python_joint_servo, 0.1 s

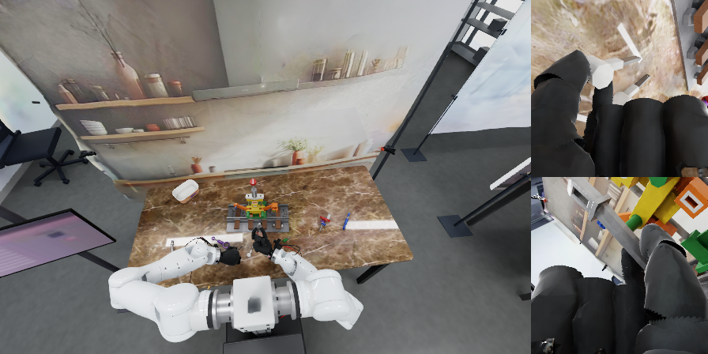R joints -97 -63 52 -94 150 27 2, 399 -23 164, 100 4 5, 5 -98 -17, 11, tips 16 -132 202, 20 -152 184, -24 -127 100, -12 -128 91, 9 -120 81. L joints 42 -28 5 -105 114 -12 26, 316 126 30, 37 0 -93, -2 -100 -1, 18, tips -19 130 201, -11 150 191, -28 125 101, -16 123 93, 2 118 87. Camera -116 -40 1262, 62 -4 -79, -9 -100 -2
right.servo_j([-1.685, -1.091, 0.907, -1.636, 2.617, 0.480, 0.028])
right.gripper.move(0.011)
right.move_thumb(0.016, -0.132, 0.202)
right.move_index(0.020, -0.152, 0.184)
right.move_middle(-0.024, -0.127, 0.100)
right.move_ring(-0.012, -0.128, 0.091)
right.move_little(0.009, -0.120, 0.081)
left.servo_j([0.731, -0.488, 0.085, -1.826, 1.998, -0.211, 0.446])
left.gripper.move(0.018)
left.move_thumb(-0.019, 0.130, 0.201)
left.move_index(-0.011, 0.150, 0.191)
left.move_middle(-0.028, 0.125, 0.101)
left.move_ring(-0.016, 0.123, 0.093)
left.move_little(0.002, 0.118, 0.087)

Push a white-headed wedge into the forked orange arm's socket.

right.servo_j([-1.647, -1.149, 0.906, -1.521, 2.619, 0.468, 0.040])
right.gripper.move(0.000)
right.move_thumb(0.016, -0.133, 0.202)
left.servo_j([0.707, -0.472, 0.043, -1.932, 1.907, -0.272, 0.325])
left.gripper.move(0.000)
